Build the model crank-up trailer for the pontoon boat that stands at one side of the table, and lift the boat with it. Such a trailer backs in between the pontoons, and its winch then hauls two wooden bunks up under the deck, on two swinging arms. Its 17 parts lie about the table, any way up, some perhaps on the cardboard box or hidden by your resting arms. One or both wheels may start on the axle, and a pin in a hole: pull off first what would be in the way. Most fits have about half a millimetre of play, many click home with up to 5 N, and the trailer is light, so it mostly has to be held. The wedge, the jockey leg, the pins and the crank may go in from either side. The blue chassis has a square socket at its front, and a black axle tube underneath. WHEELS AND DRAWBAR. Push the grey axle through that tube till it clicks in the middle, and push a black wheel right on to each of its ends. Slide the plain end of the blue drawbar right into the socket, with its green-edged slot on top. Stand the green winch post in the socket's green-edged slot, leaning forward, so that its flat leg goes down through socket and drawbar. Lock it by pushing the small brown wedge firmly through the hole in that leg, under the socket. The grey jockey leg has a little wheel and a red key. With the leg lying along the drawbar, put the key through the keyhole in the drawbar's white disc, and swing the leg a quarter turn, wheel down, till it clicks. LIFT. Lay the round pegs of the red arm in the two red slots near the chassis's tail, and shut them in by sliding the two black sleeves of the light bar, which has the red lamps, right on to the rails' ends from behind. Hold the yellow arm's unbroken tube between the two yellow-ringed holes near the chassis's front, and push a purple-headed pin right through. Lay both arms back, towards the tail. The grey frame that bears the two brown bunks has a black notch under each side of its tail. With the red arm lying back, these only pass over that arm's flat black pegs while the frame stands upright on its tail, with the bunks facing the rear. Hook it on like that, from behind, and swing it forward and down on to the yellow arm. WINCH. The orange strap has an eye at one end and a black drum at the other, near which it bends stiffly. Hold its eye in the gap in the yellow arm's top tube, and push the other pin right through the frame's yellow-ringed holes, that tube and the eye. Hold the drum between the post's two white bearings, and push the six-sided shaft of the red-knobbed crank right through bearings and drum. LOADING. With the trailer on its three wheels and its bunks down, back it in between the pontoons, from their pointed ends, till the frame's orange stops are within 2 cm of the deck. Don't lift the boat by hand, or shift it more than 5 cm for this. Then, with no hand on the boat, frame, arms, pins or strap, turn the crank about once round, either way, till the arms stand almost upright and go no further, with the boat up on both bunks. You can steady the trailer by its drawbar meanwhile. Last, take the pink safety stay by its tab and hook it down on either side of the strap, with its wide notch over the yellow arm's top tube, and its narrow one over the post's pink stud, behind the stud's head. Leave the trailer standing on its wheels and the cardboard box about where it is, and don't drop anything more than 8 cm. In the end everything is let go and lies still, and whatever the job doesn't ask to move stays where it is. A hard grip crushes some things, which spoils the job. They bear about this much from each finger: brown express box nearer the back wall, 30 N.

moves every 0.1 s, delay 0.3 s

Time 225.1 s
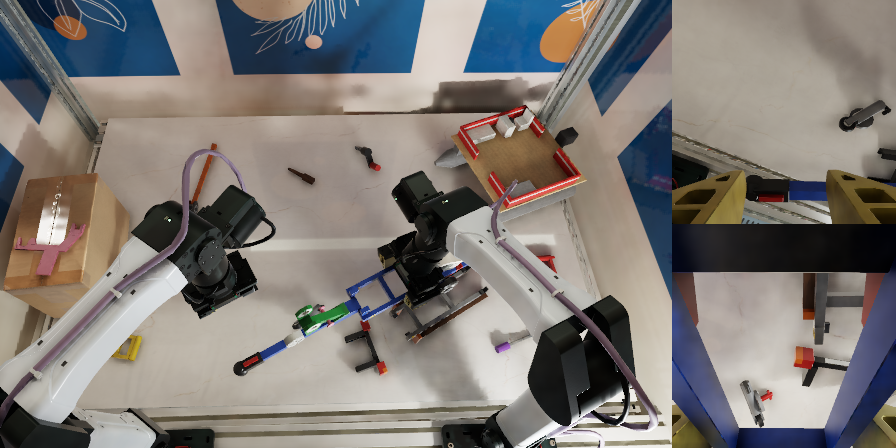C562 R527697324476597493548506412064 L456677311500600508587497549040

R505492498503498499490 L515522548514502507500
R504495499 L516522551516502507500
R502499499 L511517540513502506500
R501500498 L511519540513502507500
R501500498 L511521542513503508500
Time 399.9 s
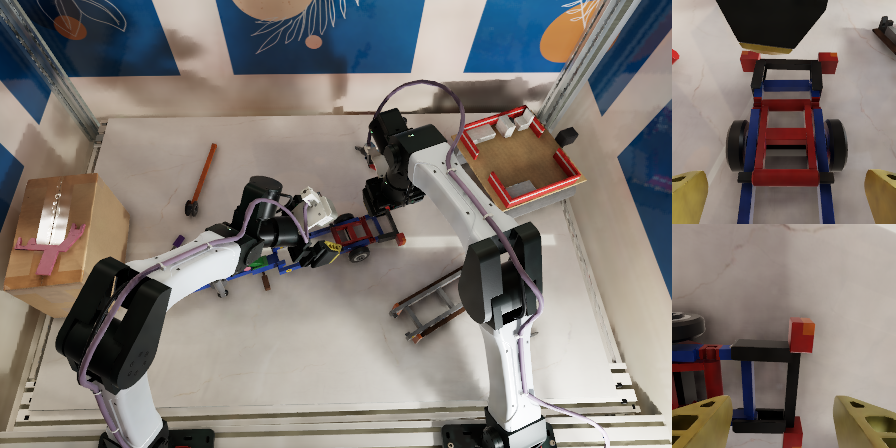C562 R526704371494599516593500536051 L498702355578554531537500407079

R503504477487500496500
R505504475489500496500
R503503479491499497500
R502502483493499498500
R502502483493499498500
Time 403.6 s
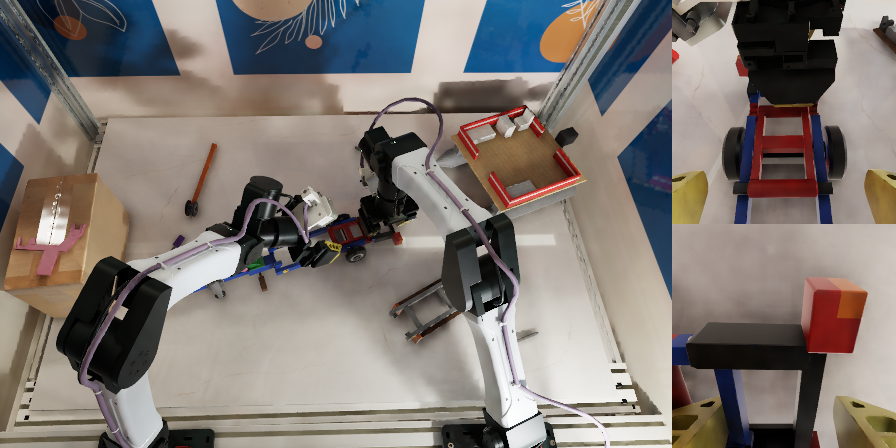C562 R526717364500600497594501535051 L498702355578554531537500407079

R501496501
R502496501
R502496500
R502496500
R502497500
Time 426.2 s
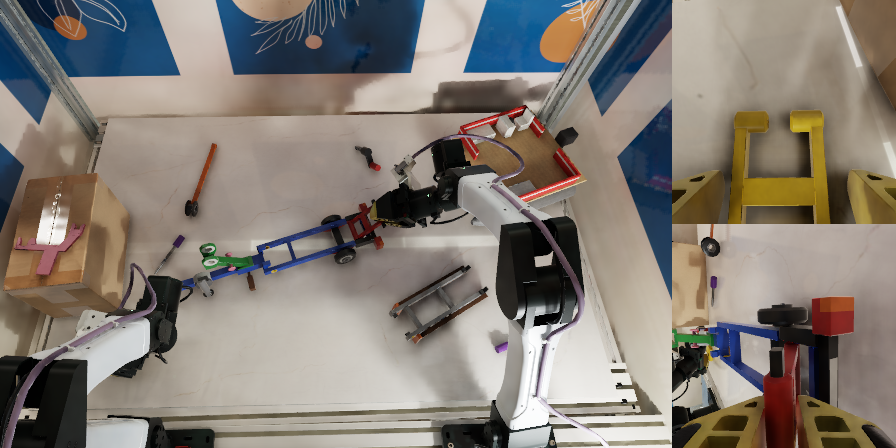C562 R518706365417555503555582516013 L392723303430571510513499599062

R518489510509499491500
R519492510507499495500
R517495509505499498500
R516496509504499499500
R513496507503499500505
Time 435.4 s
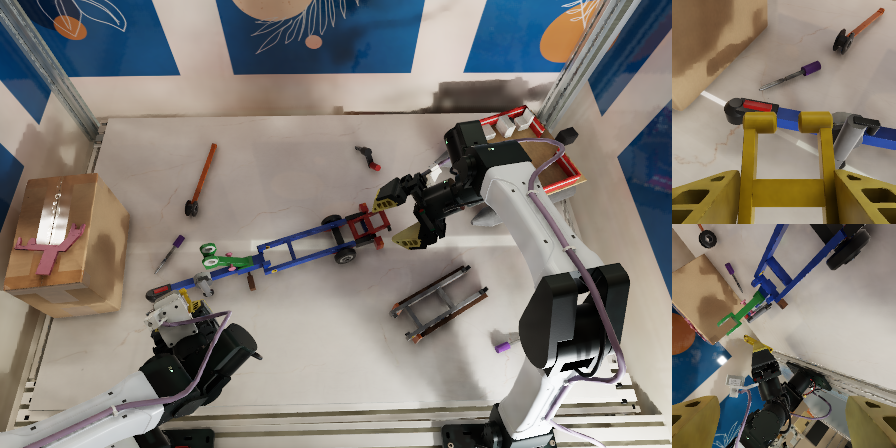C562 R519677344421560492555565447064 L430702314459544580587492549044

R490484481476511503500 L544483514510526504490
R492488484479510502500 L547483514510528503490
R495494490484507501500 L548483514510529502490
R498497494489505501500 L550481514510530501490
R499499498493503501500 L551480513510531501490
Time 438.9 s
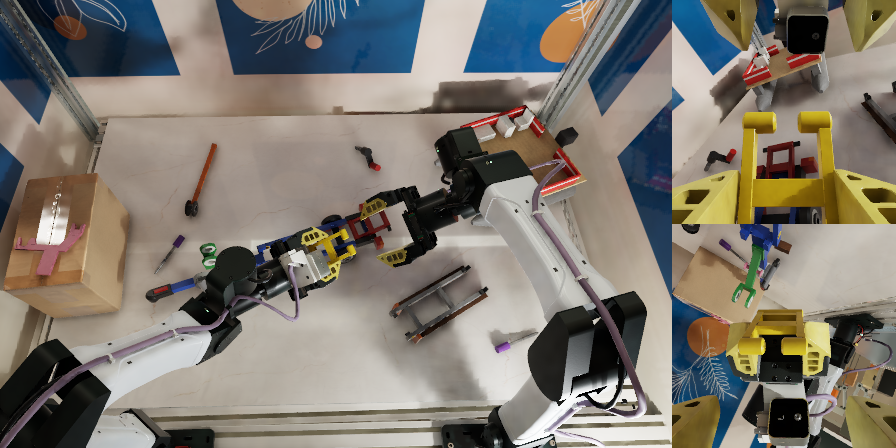C562 R513667333416552486539541417064 L499677333583517553543540419044

L506487497504505495490
L504485498504504495490
L503489498503502496490
L501494499
L500498500
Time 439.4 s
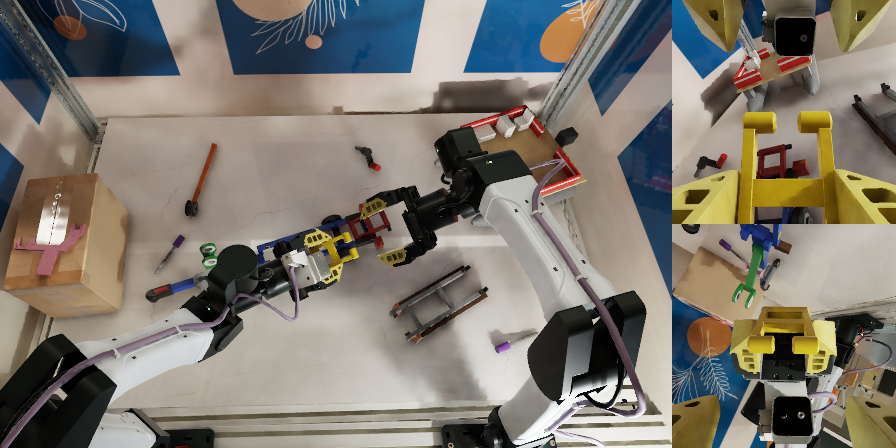C562 R512667333416552486539541417064 L500678332586516548539540417044

hold
L499502501
L499503501
L499503501
L499502501
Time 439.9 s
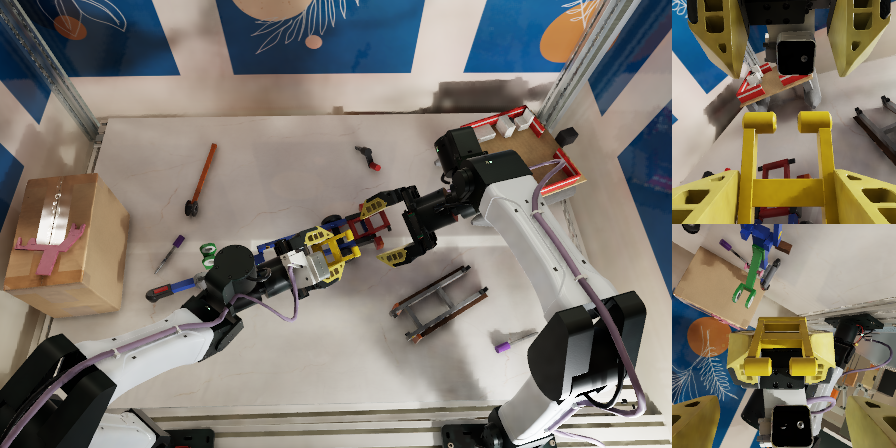C562 R512667333416552486539541418064 L501675332587512547539541418044

L499502500
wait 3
R494504499500500499500
R488508498501500498500
R489508499
R487511499
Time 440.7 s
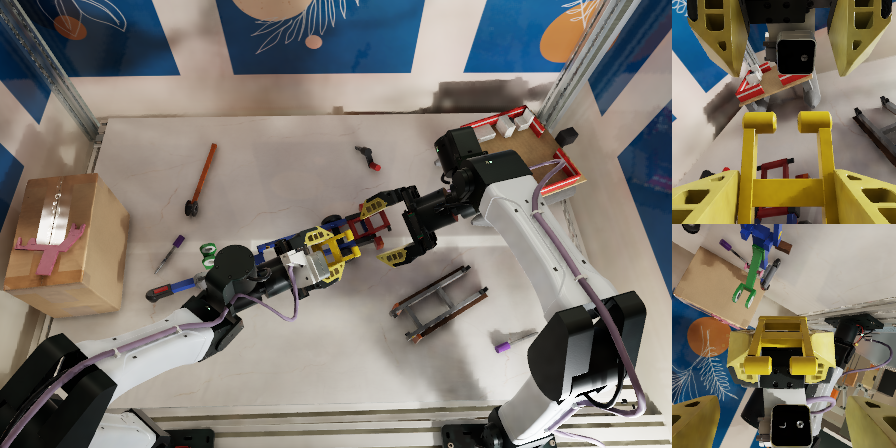C562 R512667333416552486539541417064 L501675332587512547539541417044

R488514500502501497500
R488515500502501497500
R489514500503501497500
R493510501503501497500
R494510501503501497500
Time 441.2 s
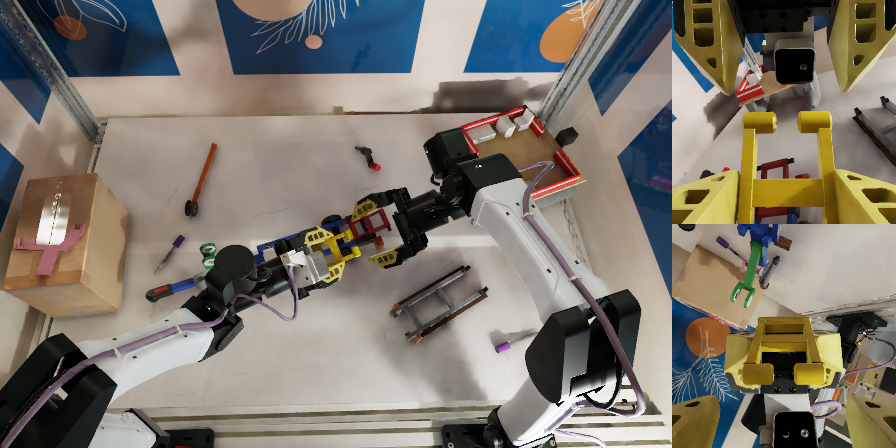C562 R508668332416552485539539417064 L501675332587512547539541417044

R494510500503501498500
R492511499503501498500
R492512499503501498500
R494508500504501498500
R497506500504501498500
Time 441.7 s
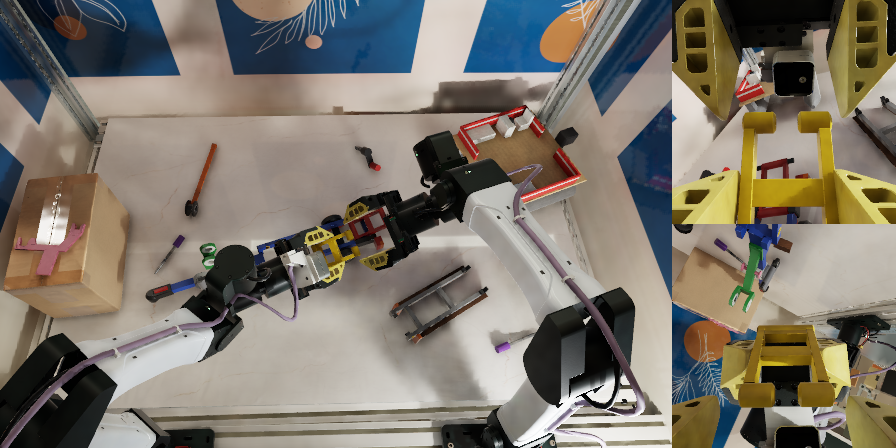C562 R505671332416553485539539417064 L501675332587512547539541417044

R499505500504501498500
R500505499504500498500
R500505499504500498500
R500504499504500498500
R500503498503500498500
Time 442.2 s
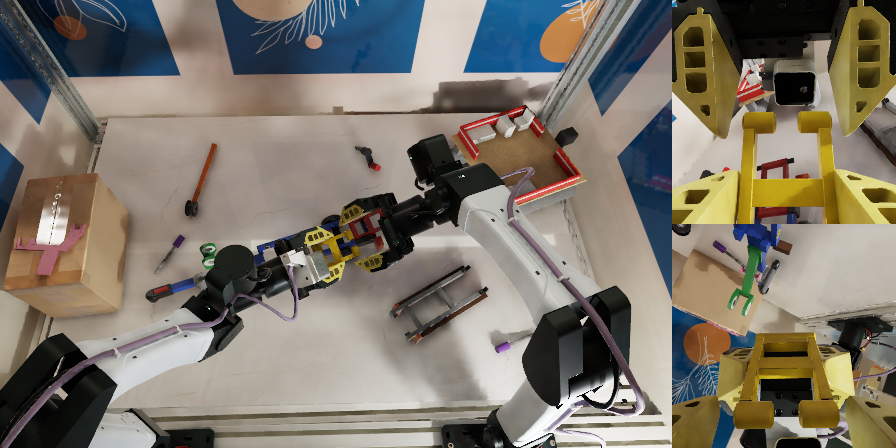C562 R504672333416553486539538416064 L501675332587512547539541417045

R500499499503500499500
R500497499503500500500
R500496499
R500497499
hold
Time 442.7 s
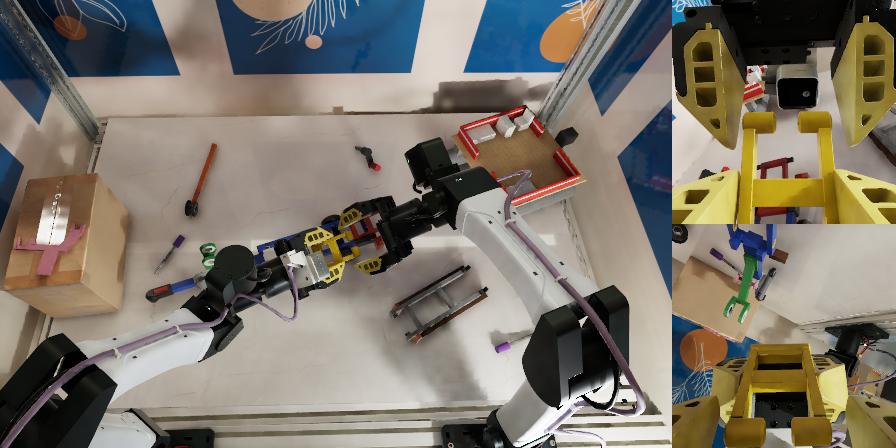C562 R504674332418555486540539417064 L501676332587512547539540417045

hold
hold
R499501500
R498502500498499501500
R498502500
R499502500
R499502500
R499502500
R499502500
R499502500
R499502500
R499502500
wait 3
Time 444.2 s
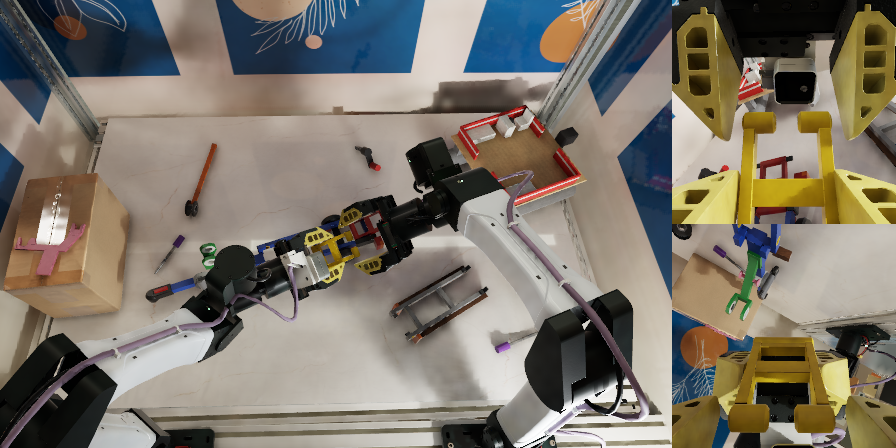C562 R504673332417555487539540417064 L501676332587513547539540417045

R500499500500500500460
R500499501500500500460
R500499501500500500460
R500499501501500500460
R500498501501500500460
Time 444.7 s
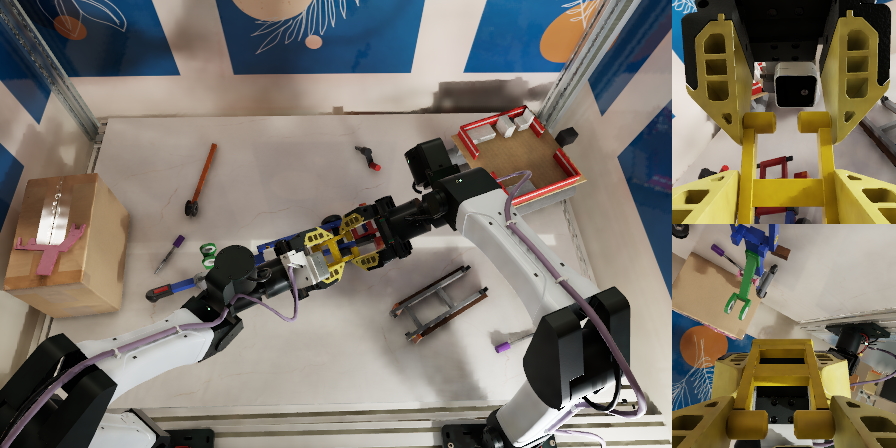C562 R503674332417554486540540417047 L501676332587513547539540417045

hold
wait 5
L501499500501500500514
L501500500500500500512
L501500500500500500511
hold
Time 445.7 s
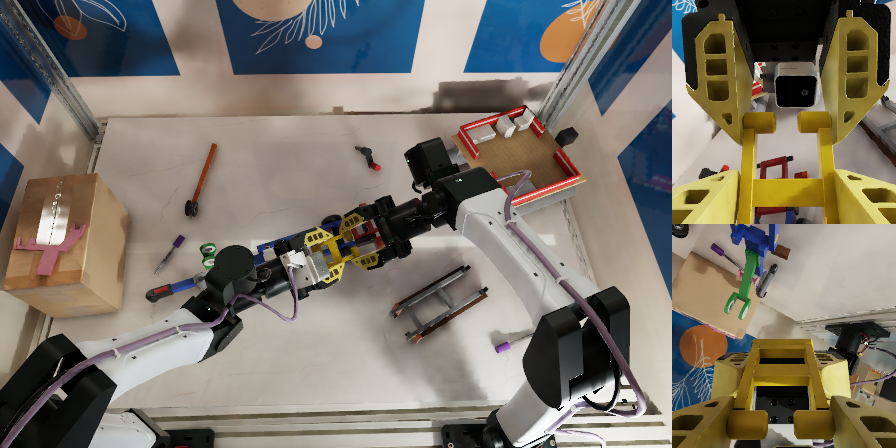C562 R503674332417554486540540417047 L501676332587513547539540417045

R501502500
R501502500
R501502499 L494499497
R501502499 L488498495
R501502500 L485497492
R501502499 L487499494
R501502499 L490502494
R501502499 L491506494498502502500
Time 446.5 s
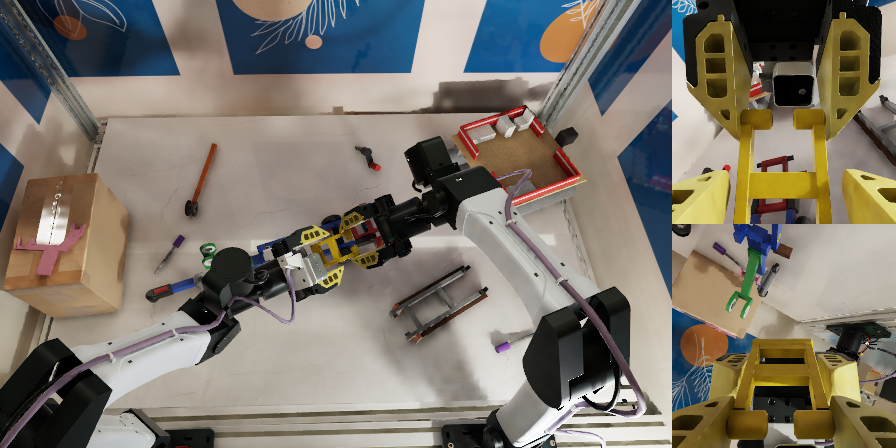C562 R503673332417554486540540417047 L499675331587512548540541418056

R501502499 L491507494498502502500
R501502499 L491506493499503502500
R501502499 L492505491499503502500
R501502499 L492505491499503502500
R500502499 L495505493499503501500
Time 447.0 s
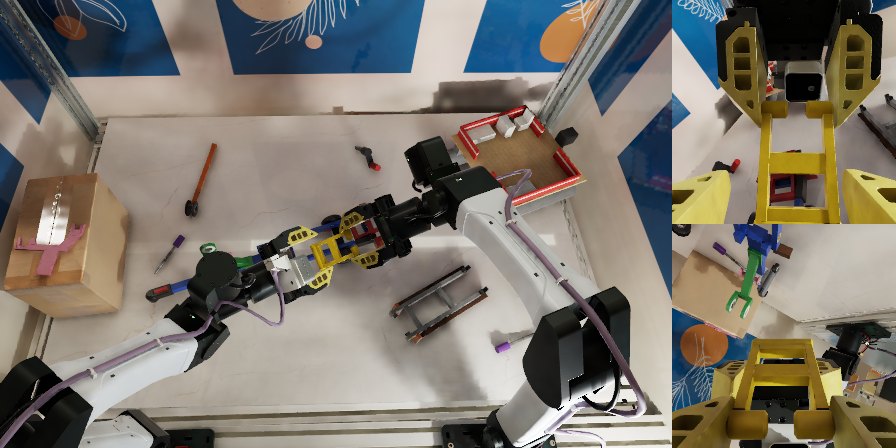C562 R503673332417554486540540418047 L495673330586511550542541419056

L498506495498503501500
L500507496498503502500
L500506496498503502500
L500506496498503501500
L500505496499503501500
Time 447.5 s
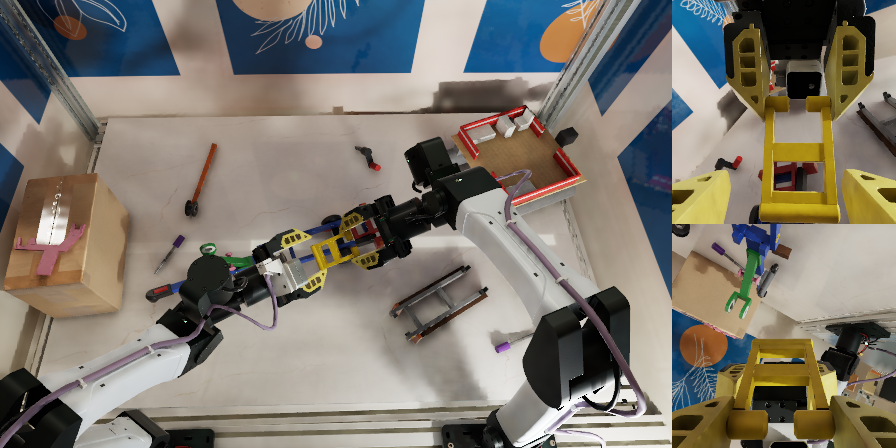C562 R503673332417554486540540417047 L493673328586511551542542419056

L500504497499503501500
L500503498
L500503498
L500501499
hold
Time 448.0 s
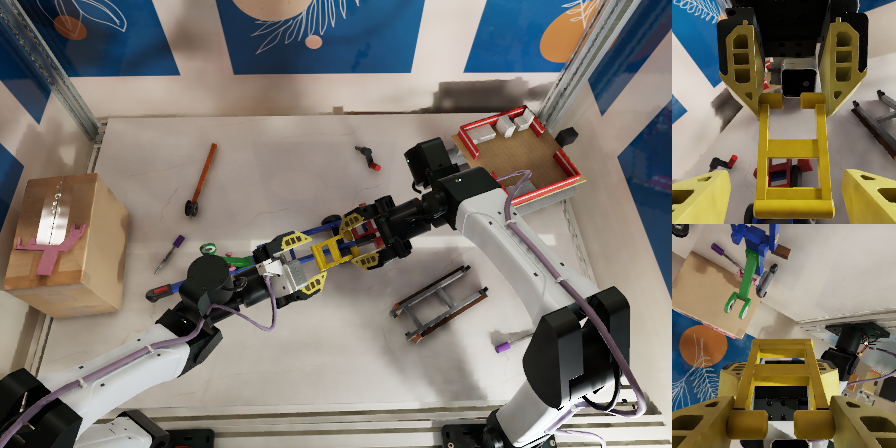C562 R503674332417554486540540417047 L492674328587512549540541418056

hold
hold
hold
R499501500503498501490 L491498496
R497502501506496502490 L483497492
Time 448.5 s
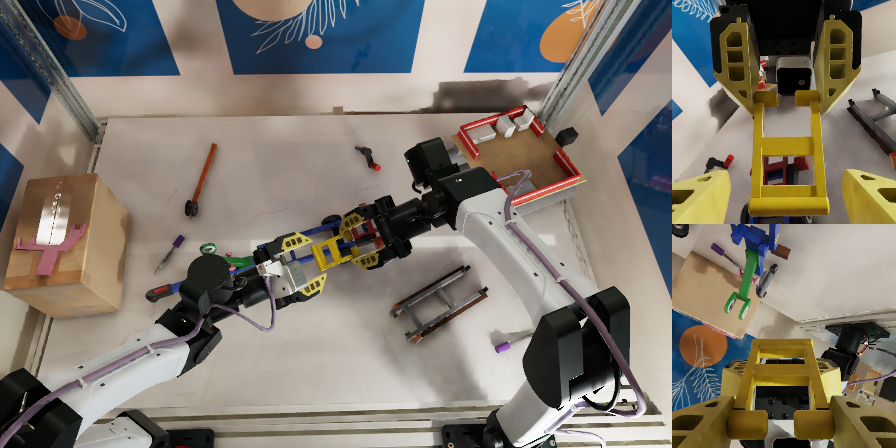C562 R503674332417554486540540417047 L493674327587513547539541417056

R495504503512492504490 L478488491499499501500
R493504506518489505490 L480479492498499502500
R491505508521487507490 L480473500493497504500
R490507509523486507490 L480470508489495507500
R490507507519488507490 L484474511488495507500
R489506507520487507490 L480483511484494509475
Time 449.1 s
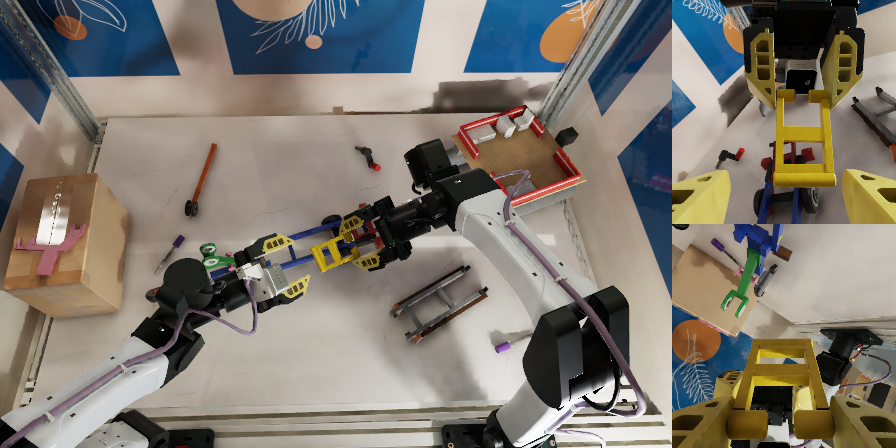C562 R503674332417554486544547423047 L485670325586513550541541419056

R487505508523486508490 L475493512479492512475
R485506508525484510490 L469496515477490513487
R485507508526483510490 L468497515477489513500
R485506508527482511490 L468510514475489514500
R484505508527481511490 L467520514473488515500
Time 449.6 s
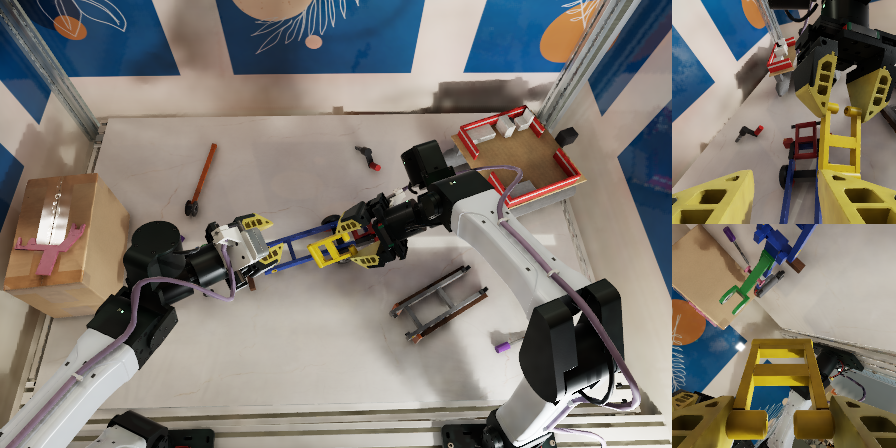C562 R502677335416553487550564442047 L475657331578526556547534419032

R484504508528481511490 L465523515473488515500
R484503507528481511490 L463522515474487515500
R484501508529481512490 L463523515475487515500
R484499509529481512490 L463525514476487515500
R483499509529481512490 L463529513476487515500
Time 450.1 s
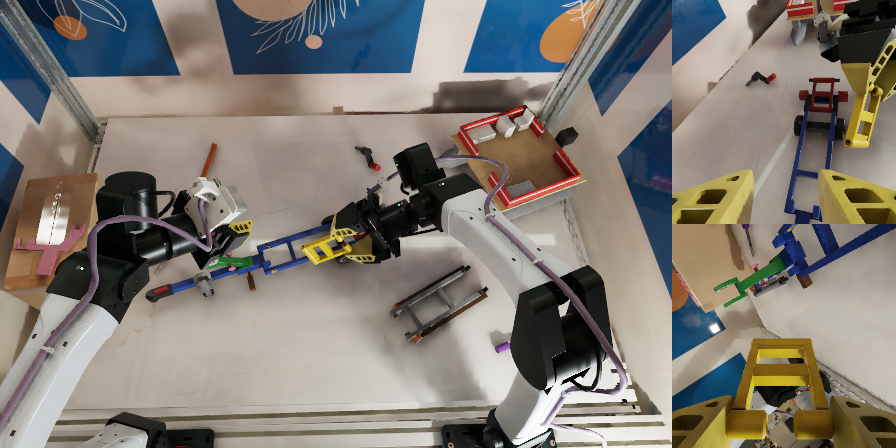C562 R499682337415551486553580471047 L463655338565551557555520419032

R483498510530481513490 L462531513477487515500
R482495511531481513490 L462533513477487515500
R482493513531481514490 L461534513477487515500
R484490511524485512490 L472525508483491512500
R485491510524486512490 L473527507484491512500
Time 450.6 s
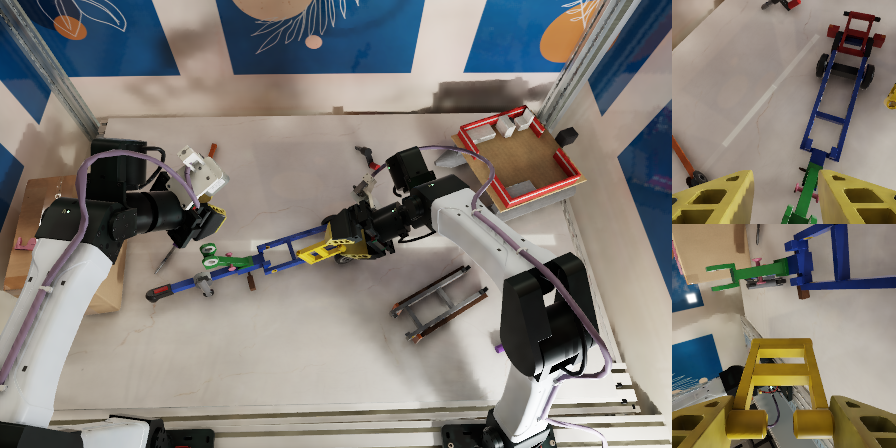C562 R497687338415550483550587503047 L449662346547574549566508425032

R485492509524485512490 L471529507483491512500
R485492508521487511490 L474525509485492510500
R484493509521486511490 L472531510484491511500
R485494508522486511490 L472534508483491511500
R485493508520487511490 L475530508485491510500
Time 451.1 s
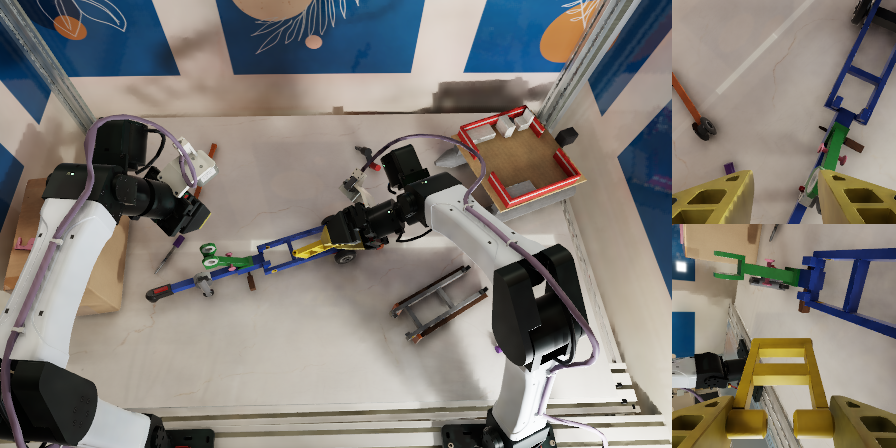C562 R495689341414548482541586531047 L439672350531587538574503433032

R486494507520487511490 L473534509484490510500
R485494508521486511490 L472537508484490511500
R485493508521486511490 L472538508484490511500
R485493507521486511490 L473542507484490511500
R486494505520486510490 L474543506484490510500
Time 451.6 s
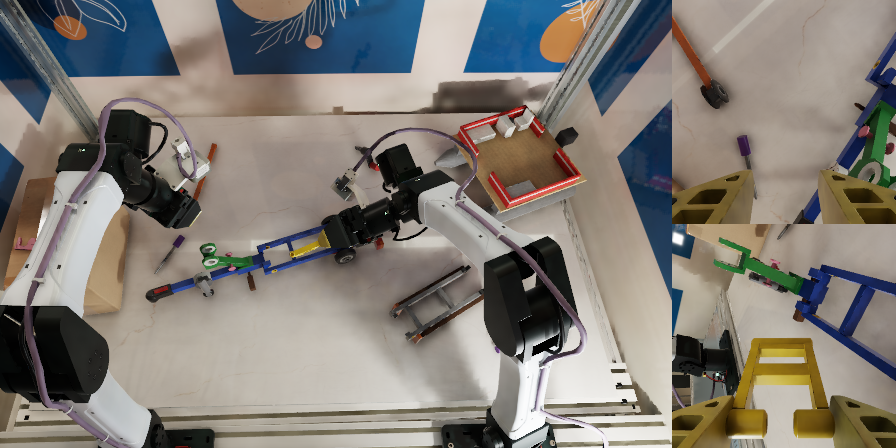C562 R493691343414547480532580551047 L430682355520594526579501439032

R486495505519486510490 L475543506485490510500
R486497505519486510490 L476545505485490509500
R486498504520485510490 L477546504486491509500
R488497502517487509490 L482538503489493508500
R487497502518485510490 L485534502491494507500
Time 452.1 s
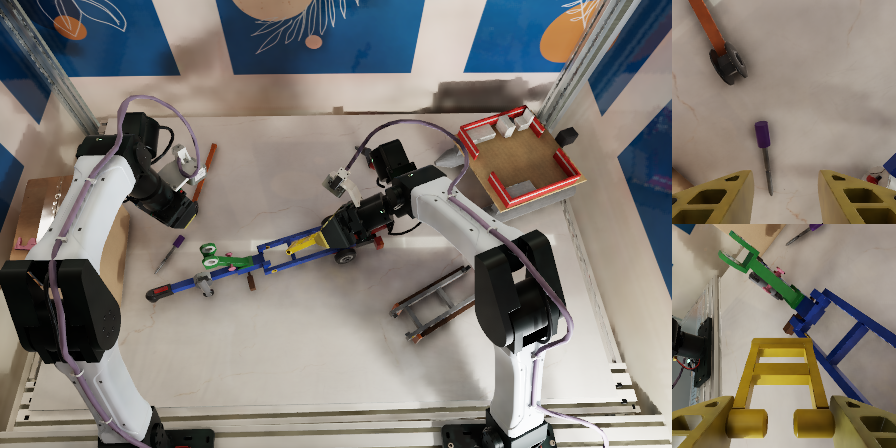C562 R491692346413546480519567571047 L422697360509599513585500447032

R487498502520484510490 L488531504494495506500
R485499504522483511490 L490524504496496505500
R486501502523482511490 L492519503496496505500
R486501502524482511490 L493515501496497504500
R486501503524481511490 L494514500496497504500
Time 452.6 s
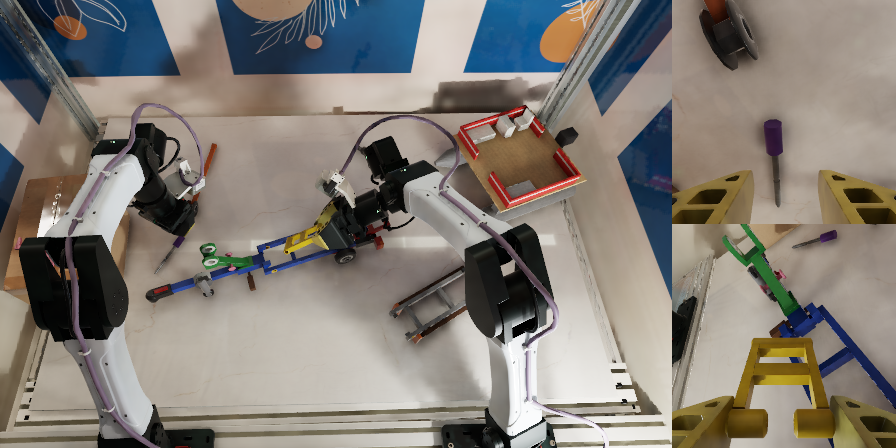C562 R488694348414546478504550587047 L417709360503600503587499451032

R486501502524481511490 L495514500496497503500
R486502502523482511490 L495514499496497503500
R487503500521483510490 L496511500497498503500
R487504500519484509490 L497505501
R488504498513488507490 L498500502
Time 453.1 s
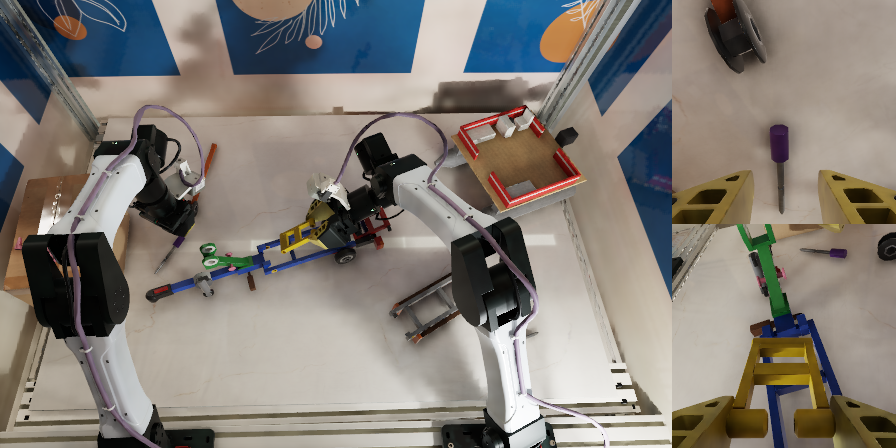C562 R485697351415546475484522596047 L417711361502600502588499453032

R489505496508492506490 L500498502
R490506495503494504490 L501498502
R490508495501496504490 L501499501
R490510496500496503490
R489512496500497503490
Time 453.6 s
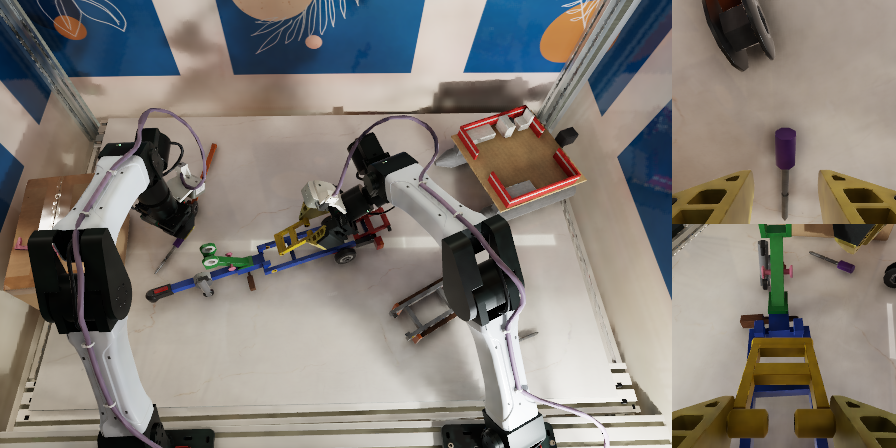C562 R483699352416546473470503595047 L415713361499600500589501454032

R490511497500497503490
R492508497500497503490
R493507498499498503490
R494506498499498503490
R494506498499498503490
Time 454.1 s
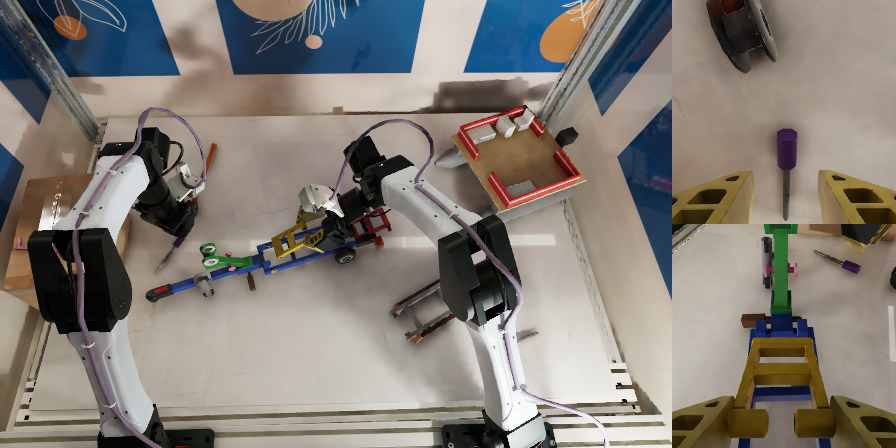C562 R482701351416546472469502595047 L415713361499600501589501455032

R494506497499498503490
R494505497499498503490
R495502497499498503490
R497498498
R499497499
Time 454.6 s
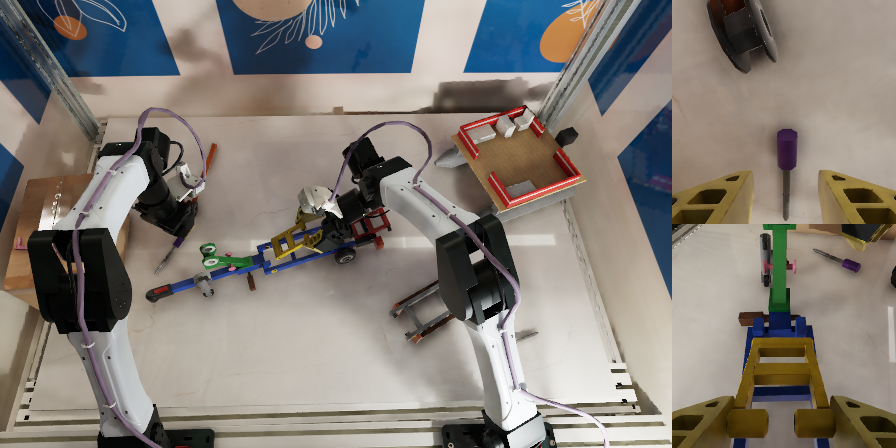C562 R481702351416546471468501595047 L415713361499600501589501455032

R500497500
R500498500
hold
hold
hold
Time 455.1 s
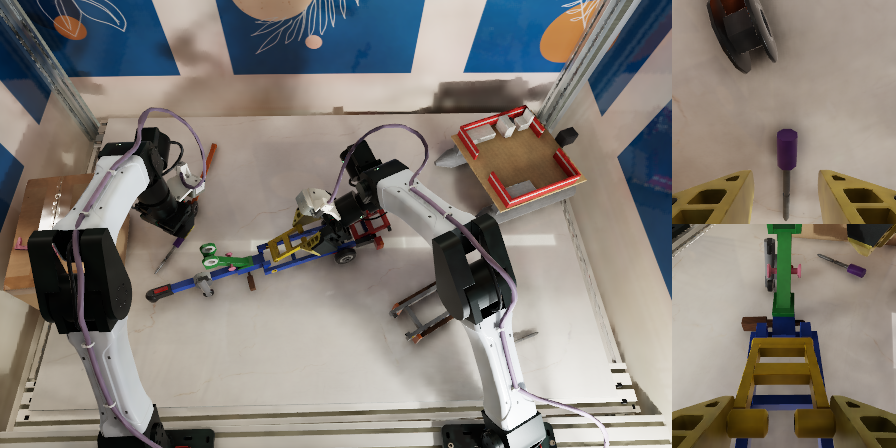C562 R480703351415544469467502594047 L415713361499600501589501455032

L500507500500501499500
L501514500501501498500
L501514499
L501517498501502498500
L501516499501502498500
L501517499501502498500
L501514500501502498500
L501511500501502498500
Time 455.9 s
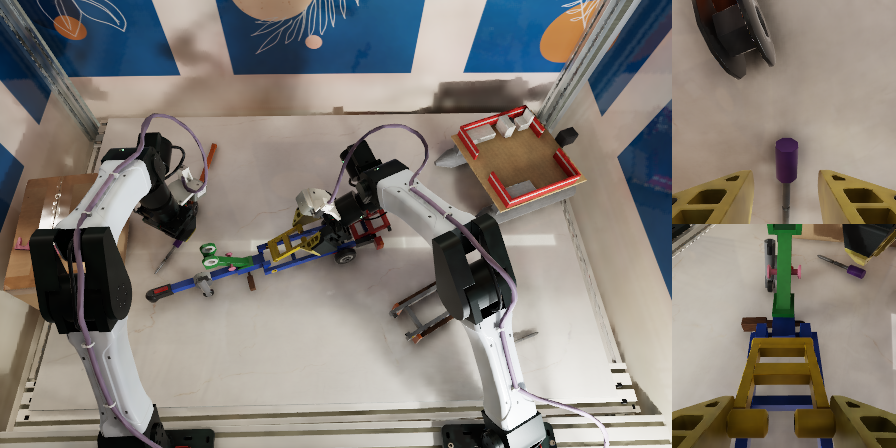C562 R480703351415544469467501594047 L415717361499600502589502454032

L501511500501502497500
L501512499500502497500
L502513498499502497500
L502514498499501497500
L502513497499501497500
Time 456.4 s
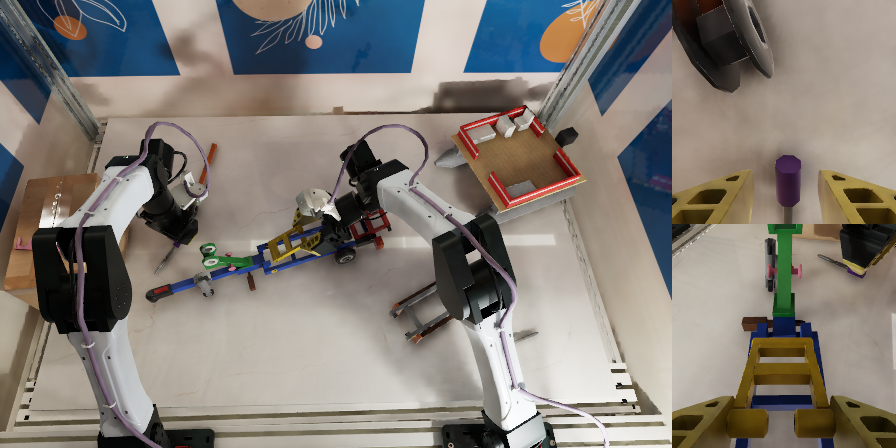C562 R480703351415544469467502594047 L415720361499600504588503453032

L502513495498501497500
L502511495498501497500
L502509496498501497500
L502509496498501497500
L502508496497501497500
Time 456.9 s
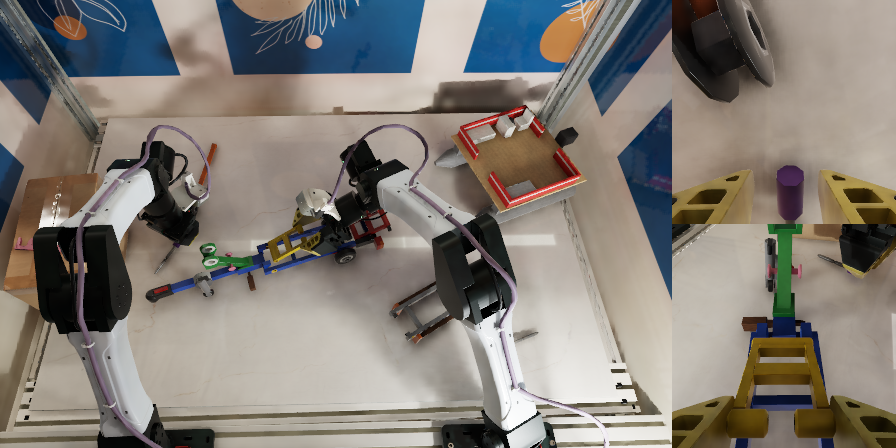C562 R480703351415544469467502594047 L415722362499600505588503453032

L501508496498501497500
L501506496
L501503497
hold
hold
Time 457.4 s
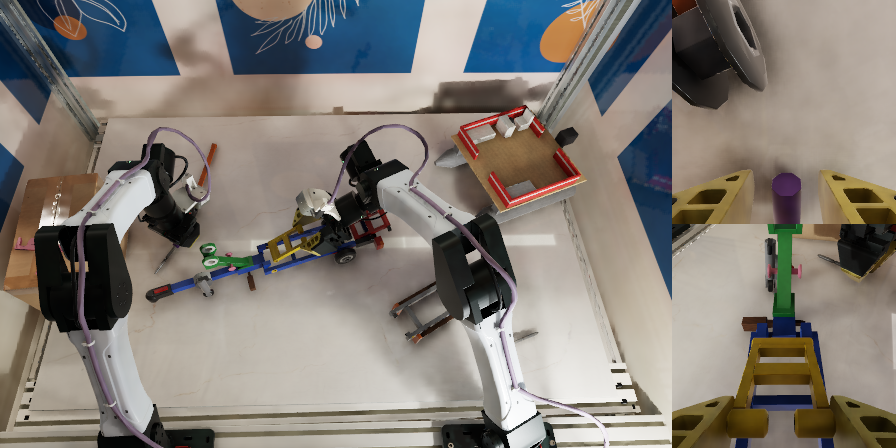C562 R480703351415544469467502594047 L416724361501600504588501452032

hold
L501500499499500500468
L500500499499500500468
L500500500500500501487
L500500500500499501487
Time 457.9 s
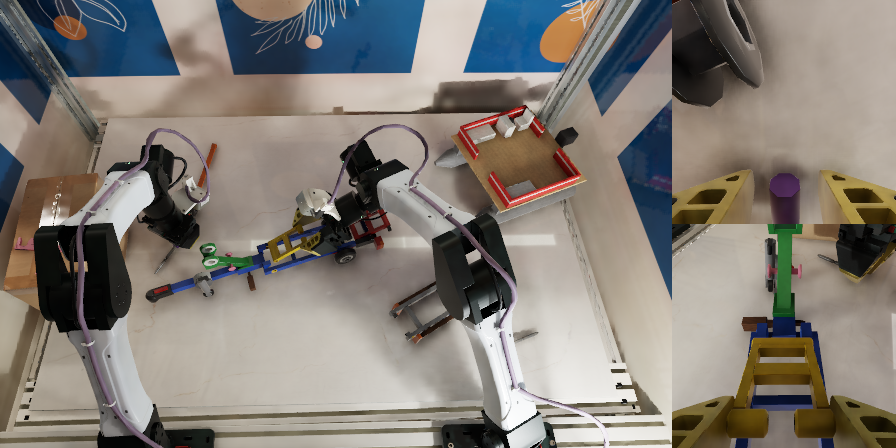C562 R480703351415544469467502594047 L416724361502600504588500452023

L499500500500499501487
L499493499
L499485499
L499478500
L499472500
L499473501
L499475501
L499479500
L499479500
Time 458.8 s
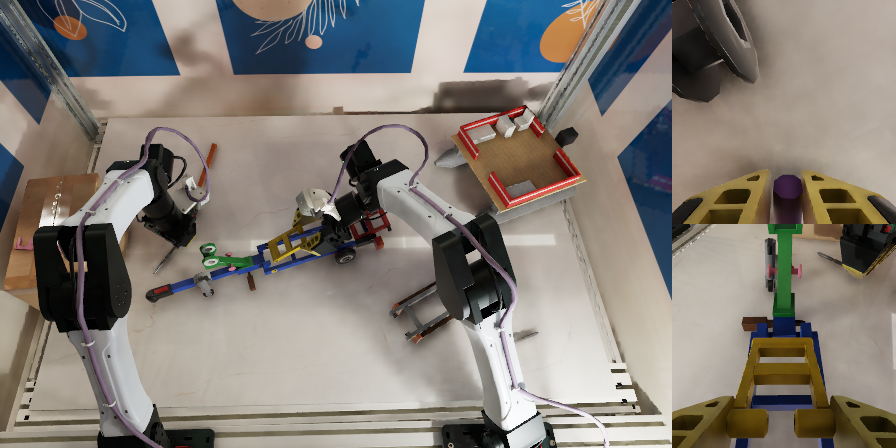C562 R480703351415544469467502594047 L416723361502600503588499452014

L499479501
L499479502
L499481502
L499484502
L499488501
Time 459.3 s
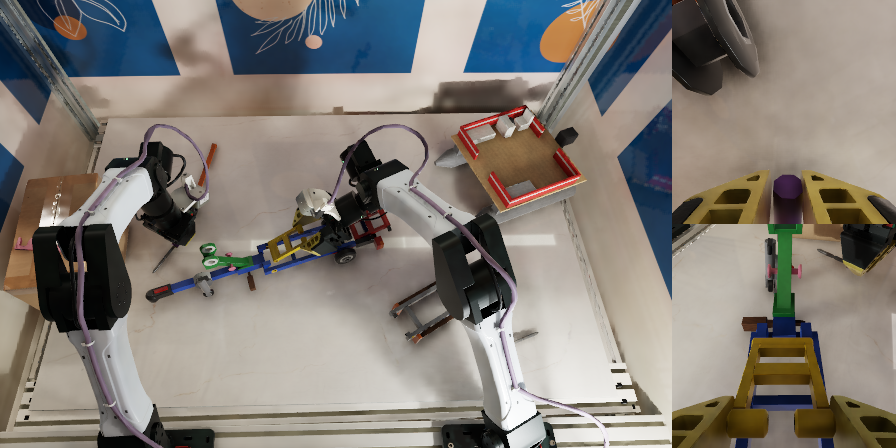C562 R480703351415544469467502594047 L416722360503600502588499452014

L499493501
L499498501
hold
hold
hold
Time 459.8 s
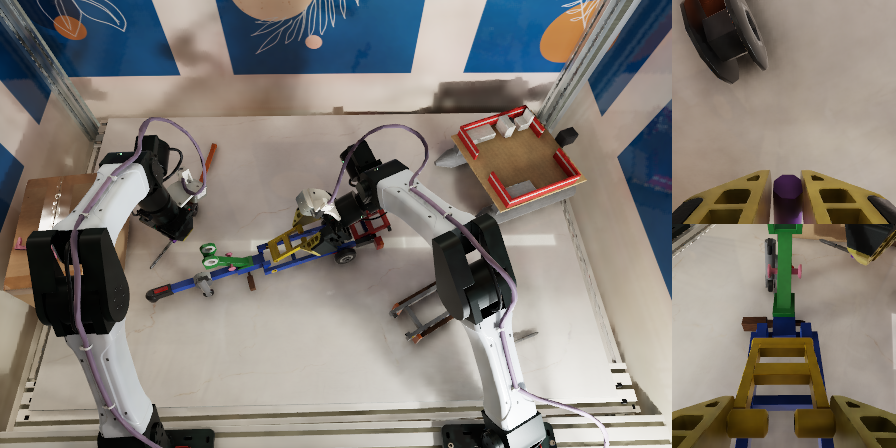C562 R480703351415544469467502594047 L416717361502600504588500452014

R499505500 L505494504501498498490
R497510501 L511487508502495495490
R497509501 L519483513503490491490
R497507501 L526484516504486486490
R497507500 L534488516503483482490
R498507500 L539492517502482479490
R498506500 L542495519501482477490
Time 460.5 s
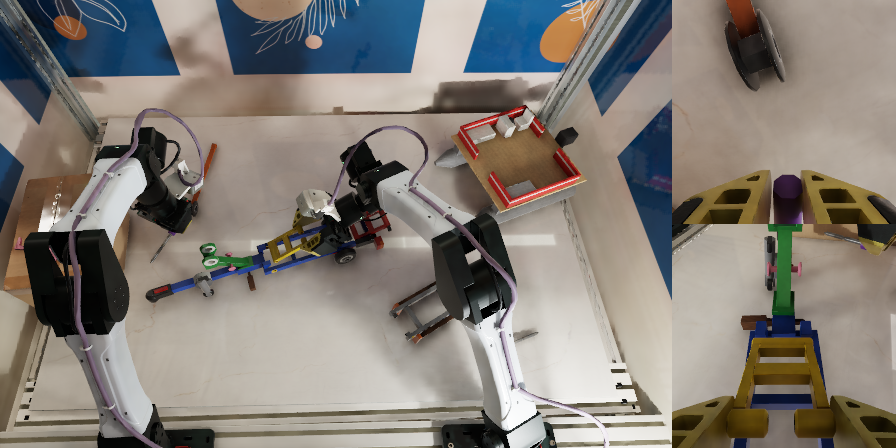C562 R480703351415544470467501594047 L416712364503600508591500459014

R498506500 L543499520500481475490
R498506500 L543505520498482474490
R498506499 L544510521497482473490
R498506499 L544515522497483473490
R499506499 L544517525497483472490
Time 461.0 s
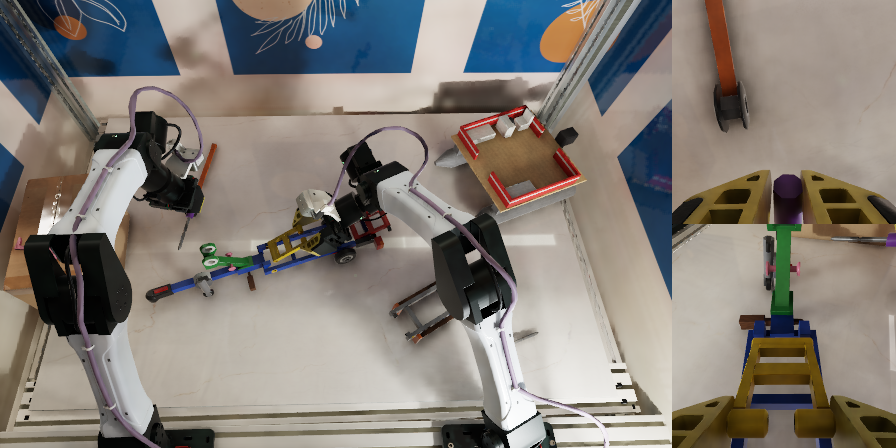C562 R480704351415543470467500594047 L426705371521596517597483480014

R500506500 L544517526497484472490
R501506500 L544519526496485471490
R501505500 L544523524495486471490
R501505500 L544526523494487471490
R501503500 L535525517495492477490
